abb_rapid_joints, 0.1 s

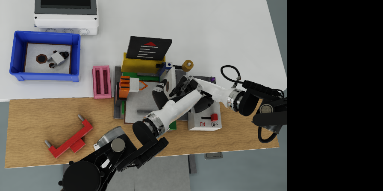R joints 87 -22 -37 100 -11 -29 -7, 330 -24 116, -34 88 -33, 94 31 -13, 16, tips -110 118 150, -123 161 166, -106 114 121, -122 112 104, -143 110 95. L joints -7 7 -47 -103 -120 8 -14, 373 11 184, 77 -3 -64, -3 -100 0, 33, tips 48 109 187, 51 178 197, 52 125 145, 71 129 131, 93 133 126. Camera 153 203 774, 29 -17 -94, -4 -98 17
T_ROB_R: MoveAbsJ [87.0,-22.1,-36.7,100.2,-11.0,-29.5,-7.3], vmax, fine, tool0;
T_ROB_R: g_MoveTo 16.0;
T_ROB_R: Set_thumb [-109.5,118.2,150.4];
T_ROB_R: Set_index [-123.1,160.6,165.6];
T_ROB_R: Set_middle [-106.3,114.1,121.0];
T_ROB_R: Set_ring [-122.1,112.1,104.3];
T_ROB_R: Set_little [-143.5,110.1,95.4];
T_ROB_L: MoveAbsJ [-7.4,6.5,-47.2,-102.7,-119.6,8.4,-14.2], vmax, fine, tool0;
T_ROB_L: g_MoveTo 33.2;
T_ROB_L: Set_thumb [47.9,108.8,186.8];
T_ROB_L: Set_index [51.2,177.6,197.4];
T_ROB_L: Set_middle [52.3,124.7,144.6];
T_ROB_L: Set_ring [70.6,129.5,131.2];
T_ROB_L: Set_little [92.7,133.2,125.8];

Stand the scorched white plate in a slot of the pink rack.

T_ROB_R: g_MoveTo 0.0;
T_ROB_R: Set_thumb [-109.6,118.3,150.3];
T_ROB_R: Set_index [-123.1,160.5,165.6];
T_ROB_R: Set_ring [-122.0,112.1,104.2];
T_ROB_L: MoveAbsJ [-8.5,5.8,-47.3,-100.3,-119.6,9.1,-13.2], vmax, fine, tool0;
T_ROB_L: g_MoveTo 31.7;
